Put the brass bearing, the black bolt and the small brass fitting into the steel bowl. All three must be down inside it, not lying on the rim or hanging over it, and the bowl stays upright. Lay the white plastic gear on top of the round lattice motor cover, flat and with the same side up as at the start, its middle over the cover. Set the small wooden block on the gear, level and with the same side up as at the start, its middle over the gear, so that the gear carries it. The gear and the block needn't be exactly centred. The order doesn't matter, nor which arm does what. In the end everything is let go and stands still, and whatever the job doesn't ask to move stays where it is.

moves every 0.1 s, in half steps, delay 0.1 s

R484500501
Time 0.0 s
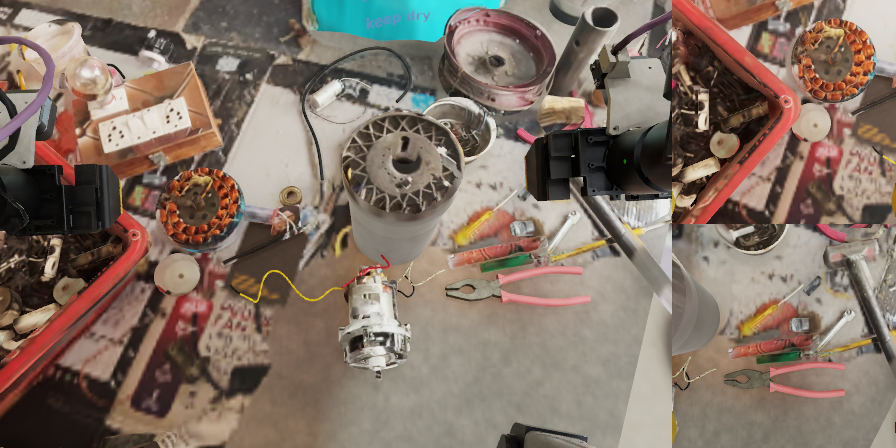C565 R566623322499588547600498506093 L427624315498588547600500504093

R467498500
R441498500
R425498501503504500500
R445498499503508500500
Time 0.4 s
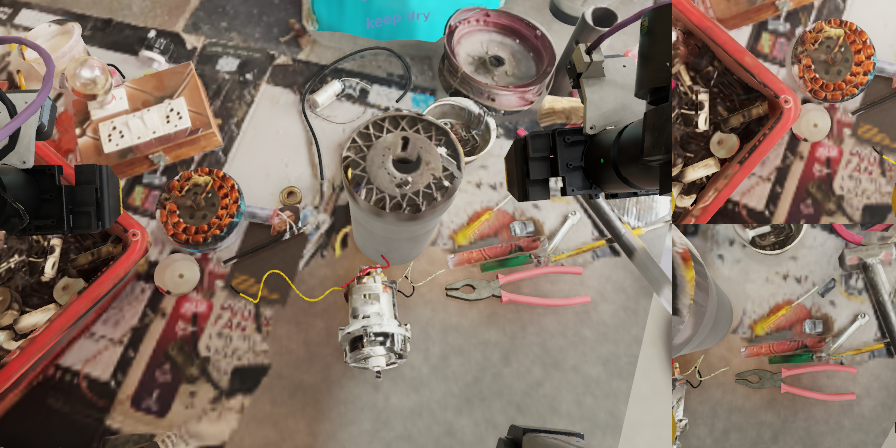C565 R558623323496589546599499510093 L427624315498588547600500504093

R448496499506512500500
R445490502508514500500
R430488504510512499500
R422490507511510500484
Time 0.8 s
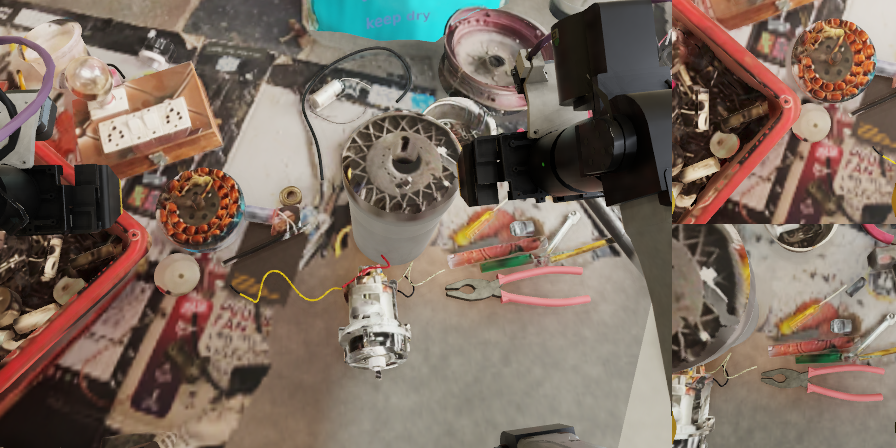C565 R544624322496589546599498513093 L427624315498588547600500504093

R425492509508514500484
R424492515508516500491
R451490518508516500500
R451484518511516500482
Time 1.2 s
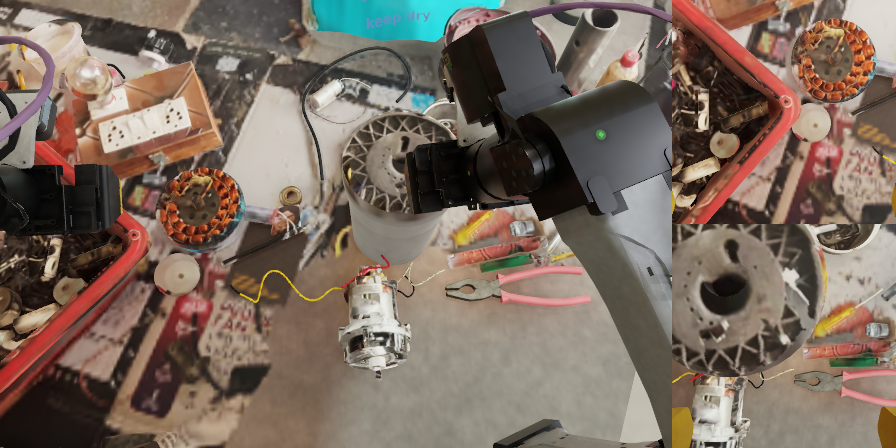C565 R532626321496589545599497514078 L427624315498588547600500504093

R445478517513516502482
R427480518513512502490
R444484513510510502500
R448490515510512502493 L503510500
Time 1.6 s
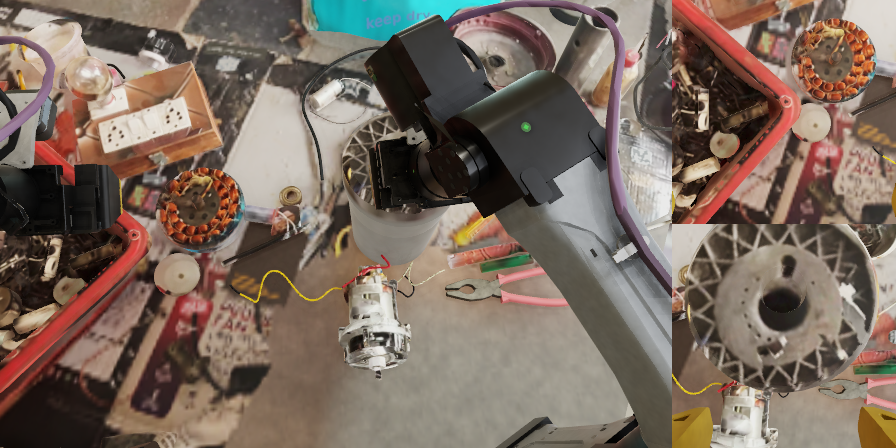C565 R519627322497589546599496513060 L427624315498588547600500504093

R443488517510512502493 L506518500500498500500
R423490519510510502500 L506526500503496500500
R443490517507508502500 L504512499506496500500
R448498518506510500500 L507514499510494502500
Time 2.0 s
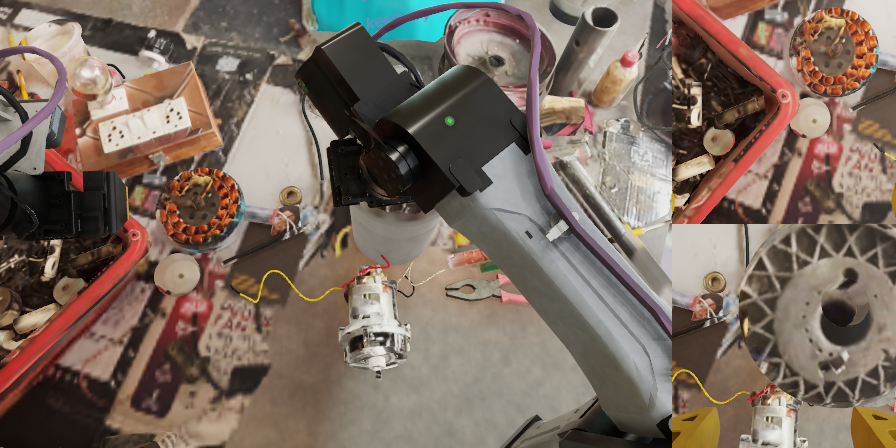C565 R509628324497588547599496512054 L427628315499590544600499504093

R447498519507510502500 L510522502514492503500
R428502520506508500500 L514538501511490503500
R444502513503506500500 L507522505511490503500
R450512519503508500500 L505528512514486503487
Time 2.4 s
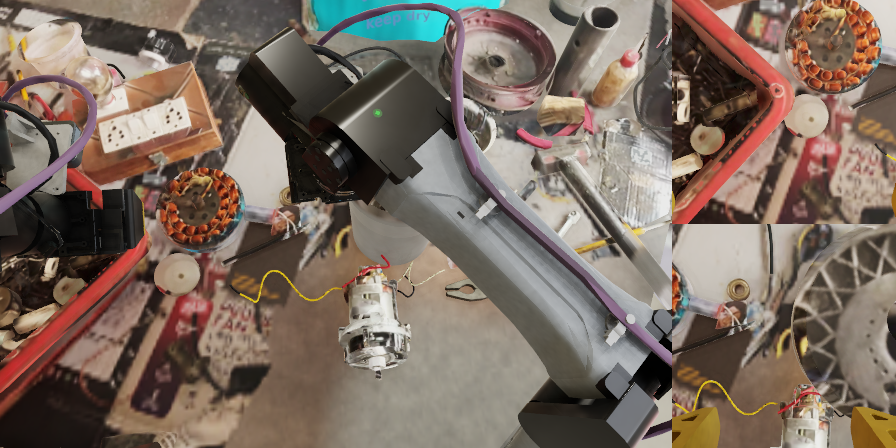C565 R497631327497588547599497512054 L430636313498589545600500506093

R454518521500508500500 L508540512517484504487
R439524526500506500500 L514560506517482504493
R451518521 L507534510518484502500
R458528522500504500500 L504532516522480504500
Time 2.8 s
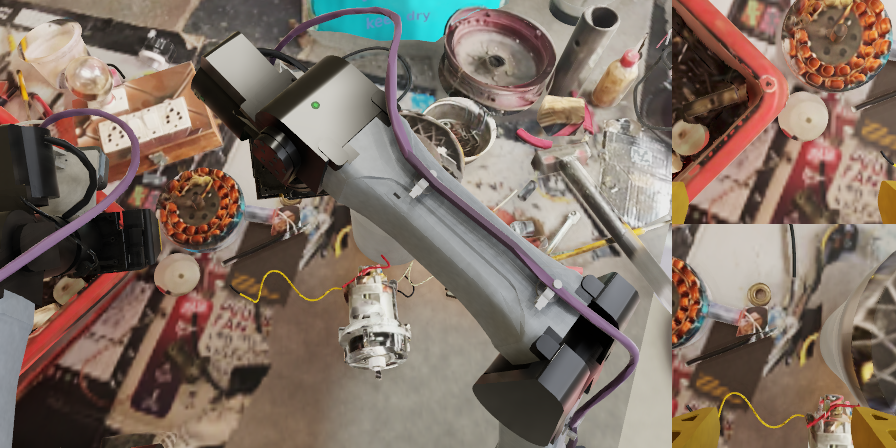C565 R490635330498589545599497511054 L432645312495589546599500510081

R461534528499504501500 L506536519525476504500
R449540539498504504500 L514558512522476504500
R455532533500504506500 L504536513520478504500
R462542535497502506500 L501532518522476504500
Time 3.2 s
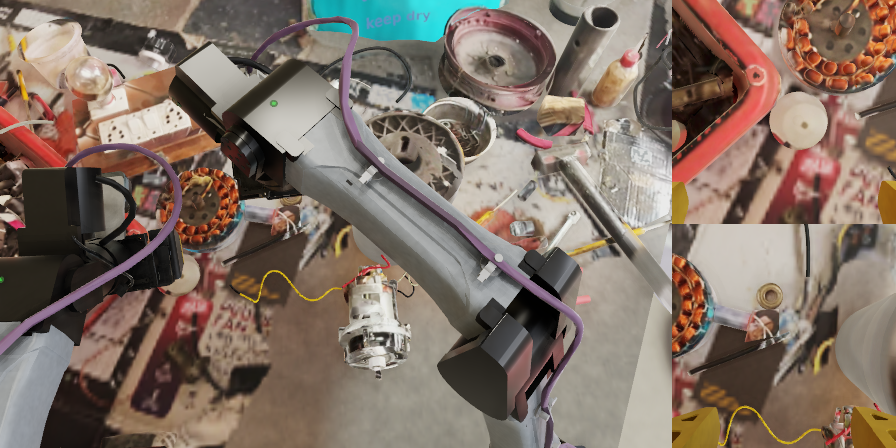C565 R484643333500591542599495511054 L435656312490586549599501517081

R469544537497502508500 L503534521525474504500
R466556545494502508500 L511554515524474502500
R473546538495502507500 L504534513521478502500
R481556542494500505500 L501530518523476501500
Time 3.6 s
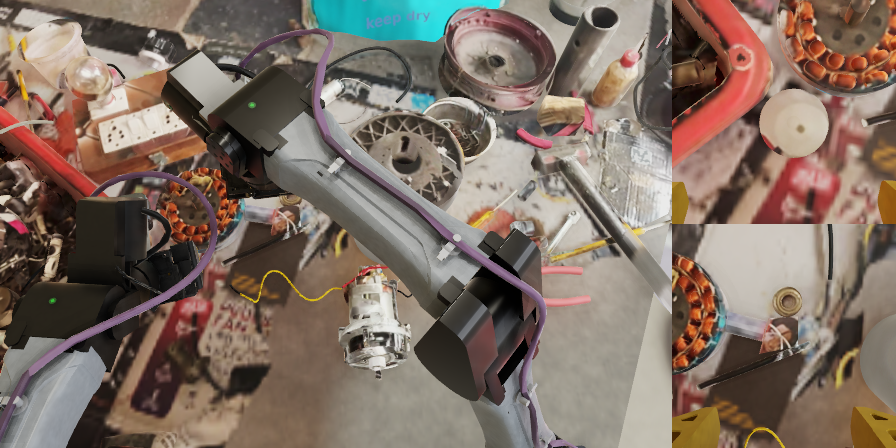C565 R479653338499592538599497510054 L438668311484584552597502525081

R485556543494500505500 L503532521525476501500
R487568548494498505500 L508550517524476502500
R491562538493496501500 L504536516521480502500
R499572534492496500500 L498526524520480501500
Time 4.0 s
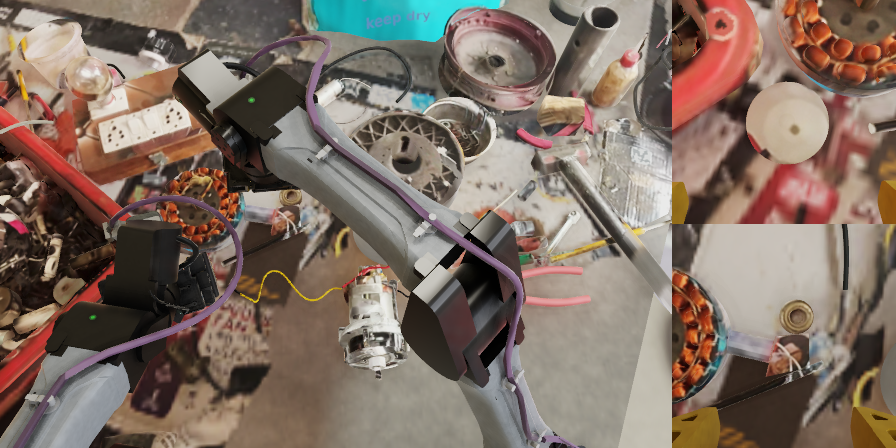C565 R478659343497593537600500509054 L440676311480581555595502531081

R504572534490494501500 L494524529520480501500
R510578537490494501500 L496534525515482502500
R507566531493496501500 L495528518513486502500
R509562524493496501500 L493516520513488502500
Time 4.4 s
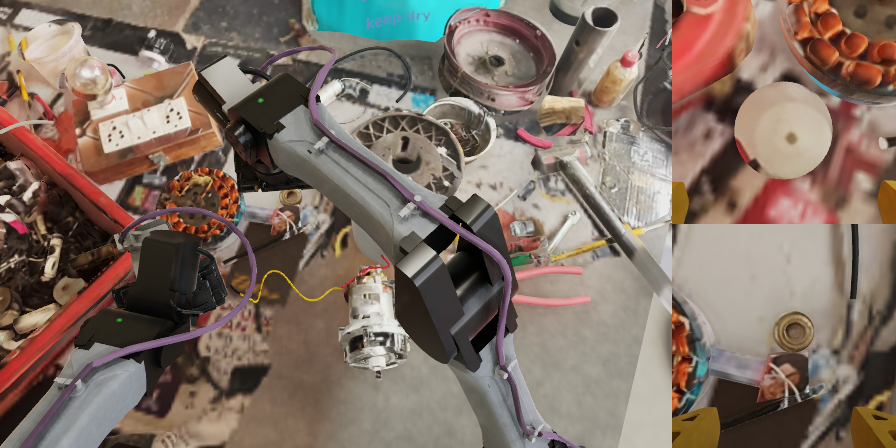C565 R480671349497595532600500509054 L440683313476579556592501538081

R503552519496494501500 L492506524514490501500
R504550516496494501500 L492506521513492502500
R506550516494494500500 L491508517508492503500
R508546514494496500500 L490506512508492503500
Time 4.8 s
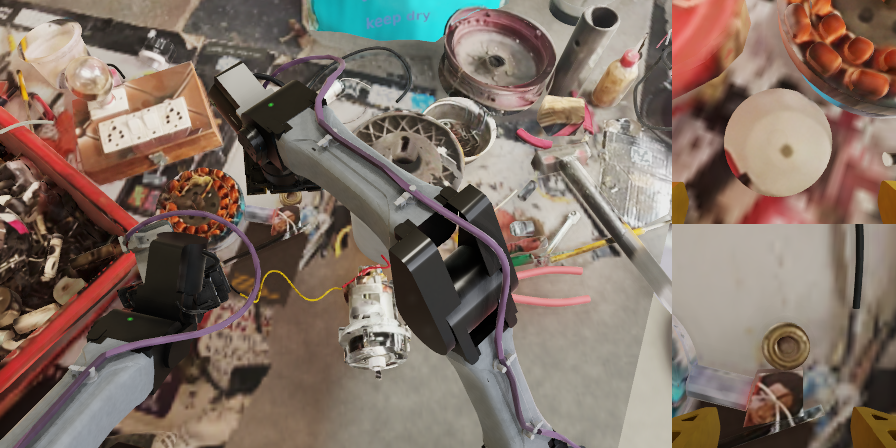C565 R480676351495595531599502510054 L440685315475577559592499540081

R505540512494496500500 L490502509506494503500
R501536507 L491500505506494503500
R500534506 L493498504504494502500
R500536506 L493500501503496503500
